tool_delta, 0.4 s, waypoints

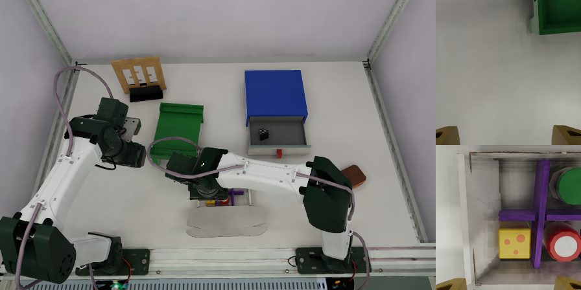R -34 858 339, -1 97 22, 100 1 2, 43. L -253 801 416, 5 97 26, 99 0 -17, 47. Camera 954, -1 87 50, 100 1 0

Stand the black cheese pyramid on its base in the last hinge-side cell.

R637615498505511478501 L500500500500500500501
